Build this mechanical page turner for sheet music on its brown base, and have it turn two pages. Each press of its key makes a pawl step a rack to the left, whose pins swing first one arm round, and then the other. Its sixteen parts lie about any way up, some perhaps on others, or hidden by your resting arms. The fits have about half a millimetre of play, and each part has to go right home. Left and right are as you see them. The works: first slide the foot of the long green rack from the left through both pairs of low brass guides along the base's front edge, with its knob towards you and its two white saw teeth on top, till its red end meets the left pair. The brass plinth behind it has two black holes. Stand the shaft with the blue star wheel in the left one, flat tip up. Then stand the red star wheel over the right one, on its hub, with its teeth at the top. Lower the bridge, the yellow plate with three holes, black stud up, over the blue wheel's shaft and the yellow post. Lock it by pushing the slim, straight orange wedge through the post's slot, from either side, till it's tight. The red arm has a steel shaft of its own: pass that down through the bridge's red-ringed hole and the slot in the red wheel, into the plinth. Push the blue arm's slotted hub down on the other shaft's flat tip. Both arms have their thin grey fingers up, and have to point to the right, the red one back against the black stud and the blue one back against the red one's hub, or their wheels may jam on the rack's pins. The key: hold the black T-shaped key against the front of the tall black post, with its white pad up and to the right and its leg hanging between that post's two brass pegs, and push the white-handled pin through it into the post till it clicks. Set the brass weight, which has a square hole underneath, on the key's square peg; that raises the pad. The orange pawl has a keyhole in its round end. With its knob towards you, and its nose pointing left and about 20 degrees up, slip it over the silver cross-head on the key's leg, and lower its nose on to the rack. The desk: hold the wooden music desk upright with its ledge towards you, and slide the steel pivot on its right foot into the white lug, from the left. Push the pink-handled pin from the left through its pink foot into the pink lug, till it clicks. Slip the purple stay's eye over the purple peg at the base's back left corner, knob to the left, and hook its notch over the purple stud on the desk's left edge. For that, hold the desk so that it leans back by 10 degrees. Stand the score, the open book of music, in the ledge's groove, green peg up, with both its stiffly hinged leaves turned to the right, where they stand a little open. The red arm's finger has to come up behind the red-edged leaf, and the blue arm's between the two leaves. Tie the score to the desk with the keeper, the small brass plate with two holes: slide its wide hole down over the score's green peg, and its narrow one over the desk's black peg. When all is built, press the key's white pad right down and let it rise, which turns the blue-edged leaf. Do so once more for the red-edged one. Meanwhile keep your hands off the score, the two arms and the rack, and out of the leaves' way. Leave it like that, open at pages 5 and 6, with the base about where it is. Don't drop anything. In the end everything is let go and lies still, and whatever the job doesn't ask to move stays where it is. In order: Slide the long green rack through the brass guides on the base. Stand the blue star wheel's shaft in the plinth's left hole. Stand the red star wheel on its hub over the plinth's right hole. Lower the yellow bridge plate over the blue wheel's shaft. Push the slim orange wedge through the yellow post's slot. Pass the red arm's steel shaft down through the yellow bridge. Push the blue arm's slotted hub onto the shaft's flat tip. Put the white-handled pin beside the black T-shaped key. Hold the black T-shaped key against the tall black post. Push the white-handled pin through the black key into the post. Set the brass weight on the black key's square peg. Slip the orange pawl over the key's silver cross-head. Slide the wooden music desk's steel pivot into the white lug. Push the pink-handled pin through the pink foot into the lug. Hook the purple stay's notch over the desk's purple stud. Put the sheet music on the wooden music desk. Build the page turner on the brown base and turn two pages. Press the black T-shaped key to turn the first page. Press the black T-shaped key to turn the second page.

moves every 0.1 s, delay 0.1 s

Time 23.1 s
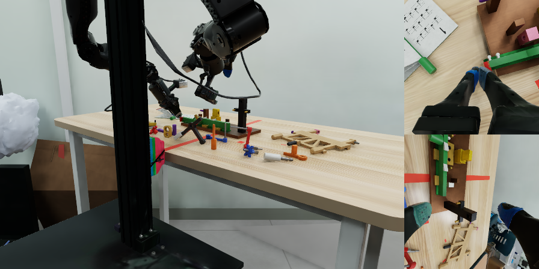C515 R516523467524566572540426554095e518487377 L482554512551580532548505413000e419490462

L504502492
L505501491
L505501491
L505502492
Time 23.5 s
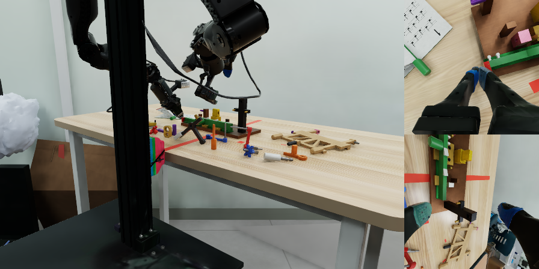C515 R516523467524566572540426554095e518487377 L484554510551580532548505413000e419491461

L504502492
L503502492
L503501492
L504502492
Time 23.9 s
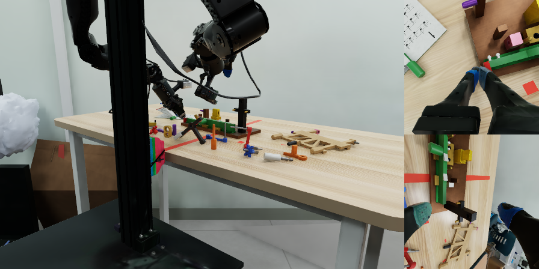C515 R516523467524566572540426554095e518487377 L486554508551580532548505413000e420492460

L505502491
L505502491
L504501492e499500500
L504501492e499500501
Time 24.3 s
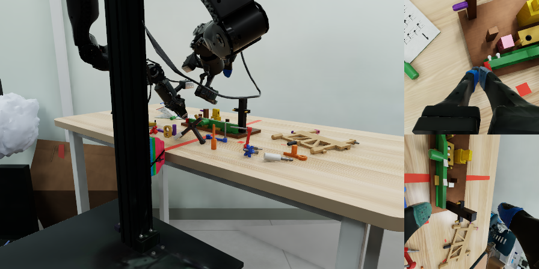C515 R516523467524566572540426554095e518487377 L488554506551580532548505413000e421492459

L503501493
L503500495
L504500494
L506500493
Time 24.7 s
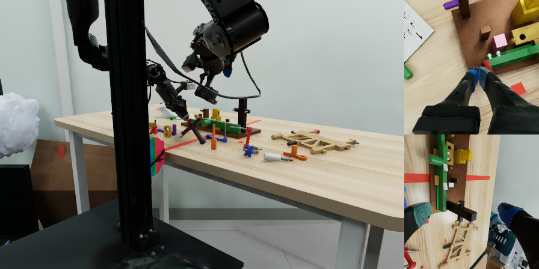C515 R516523467524566572540426554095e518487377 L489554504550580532548505412000e421492459

L506500492
L505501493
L505500493
L504500493
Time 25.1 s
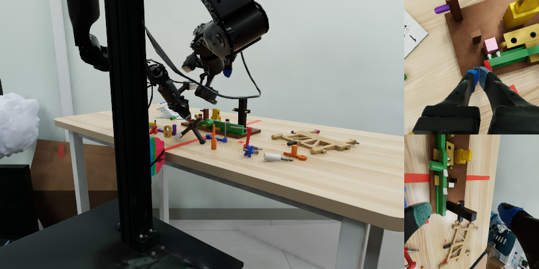C515 R516523467524566572540426554095e518487377 L491554502550580532548505412000e422493459

L505500494
L505501493
L505501492
L504501493
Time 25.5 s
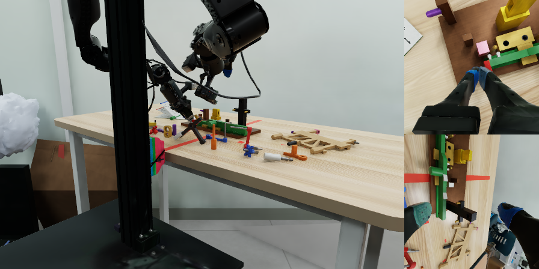C515 R516523467524566572540426554095e518487377 L493554500551580532548505412000e423493458

L505500493
L505501492
L505501493
L504501493
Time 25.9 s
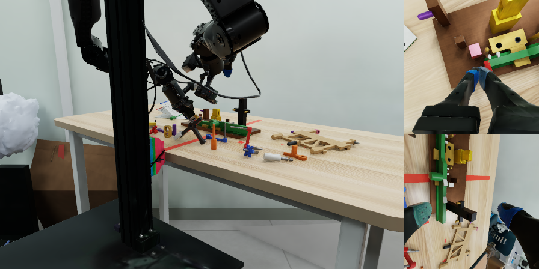C515 R516523467524566572540426554095e518487377 L496554498551580532548505412000e424494457

L504500493
L504500493
L505500492
L505501492
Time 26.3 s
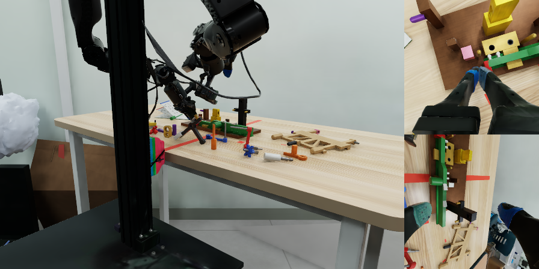C515 R516523467524566572540426554095e518487377 L497554496551580532548505412000e425494456

L505501492
L504501493
L503501494
L504501493
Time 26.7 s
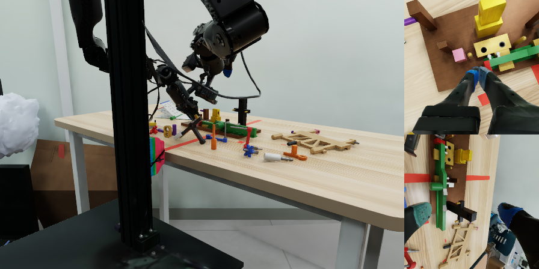C515 R516523467524566572540426554095e518487377 L499554494551580532548505412000e427494455

L505501493
L505501493
L504501493
L504501493
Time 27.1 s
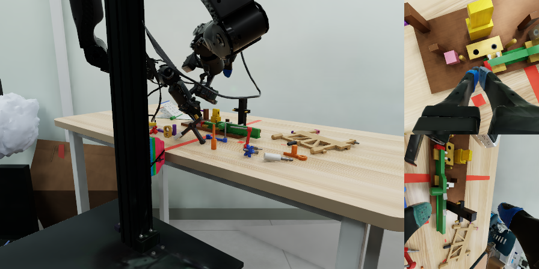C515 R516523467524566572540426554095e518487377 L501554492551580532548505412000e428495455

L503501493
L503501494
L503501494
L503501494
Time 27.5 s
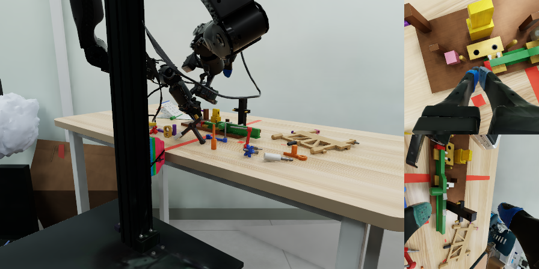C515 R516523467524566572540426554095e517487377 L501554492550580534549507413000e428495454

L503501494
L503501494
L503501494
L503500494
R502504491502507504460 L496500502499501500500
R504508483503514508460 L489500510500500500500
R504512476501517510460 L490501511
R505511477502517510473 L492501510
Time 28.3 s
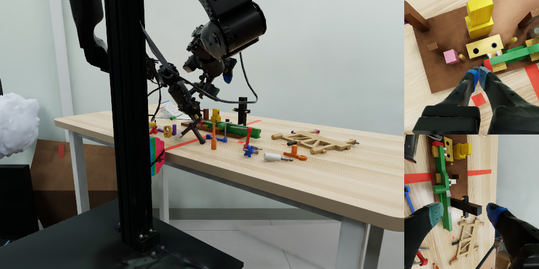C515 R517525463529565570552428546055e515488374 L500554492550580532547505412000e428495455

R505510476502517510485 L495500507
R505512475502517511495 L495499507
R505511475502517511500 L495499507
R505511473502517510500 L495500505
